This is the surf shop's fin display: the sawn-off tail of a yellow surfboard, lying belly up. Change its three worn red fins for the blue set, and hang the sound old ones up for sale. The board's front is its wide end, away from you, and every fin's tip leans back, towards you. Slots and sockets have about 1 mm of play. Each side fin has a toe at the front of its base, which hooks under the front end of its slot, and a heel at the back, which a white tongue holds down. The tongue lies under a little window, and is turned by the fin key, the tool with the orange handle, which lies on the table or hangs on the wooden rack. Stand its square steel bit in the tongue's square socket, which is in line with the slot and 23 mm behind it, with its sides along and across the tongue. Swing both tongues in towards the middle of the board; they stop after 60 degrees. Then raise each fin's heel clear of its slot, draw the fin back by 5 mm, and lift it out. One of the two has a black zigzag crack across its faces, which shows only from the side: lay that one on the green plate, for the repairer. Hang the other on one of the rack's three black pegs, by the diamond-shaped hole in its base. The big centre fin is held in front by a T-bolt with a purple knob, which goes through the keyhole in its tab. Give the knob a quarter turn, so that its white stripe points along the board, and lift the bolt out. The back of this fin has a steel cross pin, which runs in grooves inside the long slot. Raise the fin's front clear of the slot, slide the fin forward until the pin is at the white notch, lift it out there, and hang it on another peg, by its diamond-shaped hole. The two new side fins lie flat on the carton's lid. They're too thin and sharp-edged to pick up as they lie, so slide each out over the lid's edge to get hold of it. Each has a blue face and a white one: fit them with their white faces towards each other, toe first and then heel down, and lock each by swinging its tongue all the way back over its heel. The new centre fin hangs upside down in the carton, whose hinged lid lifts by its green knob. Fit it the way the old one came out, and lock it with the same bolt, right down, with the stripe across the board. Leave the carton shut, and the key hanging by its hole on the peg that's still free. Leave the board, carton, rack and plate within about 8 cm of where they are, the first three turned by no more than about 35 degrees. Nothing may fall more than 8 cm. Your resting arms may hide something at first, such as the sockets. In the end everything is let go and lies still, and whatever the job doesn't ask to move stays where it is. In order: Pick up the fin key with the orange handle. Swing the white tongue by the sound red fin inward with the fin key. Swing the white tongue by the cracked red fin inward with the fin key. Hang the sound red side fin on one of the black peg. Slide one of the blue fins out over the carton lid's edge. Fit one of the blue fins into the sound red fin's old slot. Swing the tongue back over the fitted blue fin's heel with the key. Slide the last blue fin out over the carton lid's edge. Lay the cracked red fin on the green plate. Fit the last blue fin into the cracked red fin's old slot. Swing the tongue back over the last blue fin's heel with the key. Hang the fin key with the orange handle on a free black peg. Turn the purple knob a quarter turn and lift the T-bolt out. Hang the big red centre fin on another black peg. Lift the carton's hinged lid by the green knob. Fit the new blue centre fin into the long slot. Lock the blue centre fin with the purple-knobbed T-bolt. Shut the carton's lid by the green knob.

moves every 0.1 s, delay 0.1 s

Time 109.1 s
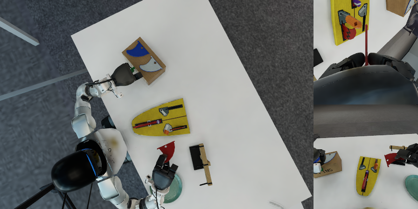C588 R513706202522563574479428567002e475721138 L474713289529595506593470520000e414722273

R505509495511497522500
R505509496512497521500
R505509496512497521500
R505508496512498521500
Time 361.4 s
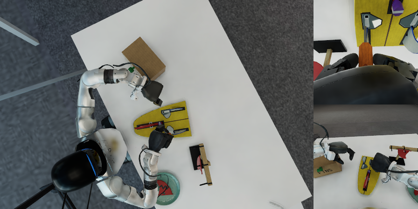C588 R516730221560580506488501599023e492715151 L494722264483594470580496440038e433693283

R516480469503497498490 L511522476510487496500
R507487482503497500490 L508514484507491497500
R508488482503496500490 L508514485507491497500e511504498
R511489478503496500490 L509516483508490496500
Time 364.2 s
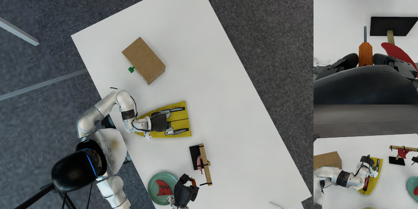C588 R545728165564575514478501598023e482696135 L504746237497600501598503481038e462708265

R504496495 L503496497500501496500
R502495497 L503496497499501497500
R501494500 L503496497499501497500
R501494500 L503496496499502497500
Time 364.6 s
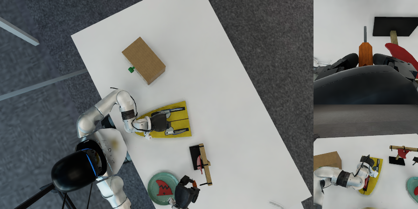C588 R546728163564575513478501598023e483697136 L504746237498600501598503482038e462708265

R501494500 L503497497499501497500
R501494500 L503497497499501497500
R501494500 L503497498499501497500
R501494500 L503496498499501497500
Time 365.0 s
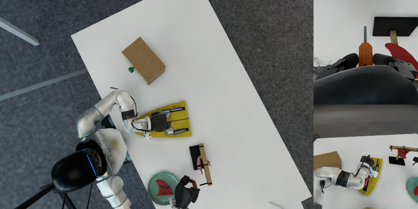C588 R546728163564575513478501598023e483697136 L504746237498600501598502481037e462708265

R501494500 L503497498
R501494500 L502497497
R501494500 L502497497
R502494500 L502497497
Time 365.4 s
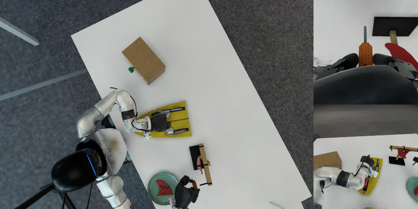C588 R546728163564575514478501598023e483696136 L504746237498600501598502480037e461708265

R502494500 L502497497
R501495500 L502497497
R501496500 L503497498
R501495500 L502498499
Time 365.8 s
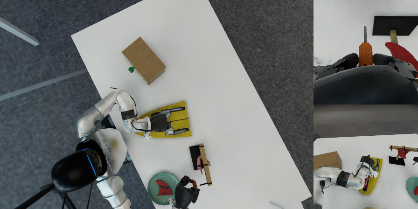C588 R546728163564575514478501598023e483696136 L505746237499600500598501480037e461709265

R501496500 L501499499
R501496500
R501496500
R501496500
R501496500
R501496500
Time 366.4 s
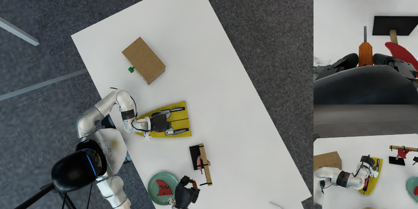C588 R546728163564575514478501598023e483696136 L505745237500600500598500480037e461709265

R501496501
R501497500
R500498500
hold
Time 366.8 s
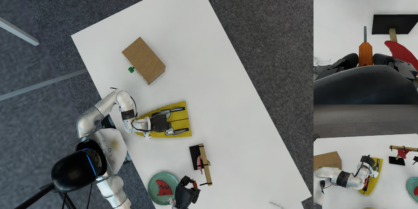C588 R546727163565575515478500598023e483696136 L505745237500600500598500480037e461709265

hold
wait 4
R504500501 L500505499
R507501502501500500490 L500511498
R509503502 L501515498
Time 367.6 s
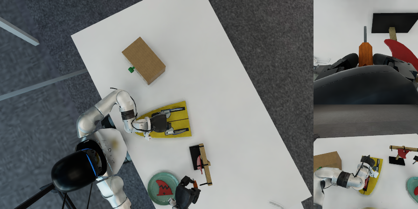C588 R547726164565574516478499598023e484696136 L505746236500600499598500480037e461710265

R508506501 L501516499
R508505501 L501516499
R507505500 L500515499
R504504500 L500511500
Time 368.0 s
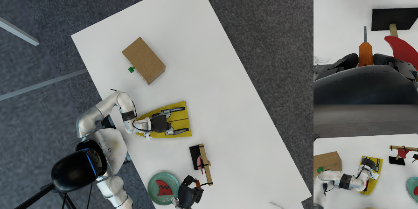C588 R550726164565574516479498598023e486698138 L505751235500600499598499480037e460714263

R504504501 L500506500
R505503502 L500502500
R507504503
R507504503 Le496505500
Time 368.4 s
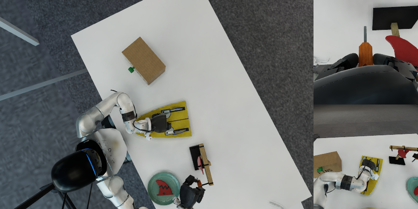C588 R552727164565574515479498598023e488699140 L505753235501600499598499480037e460715263

R505504503 Le496506500
R505503502 L500500501501501500464
R506503503 L501499500501501500464
R505504503 L499500500501500500475
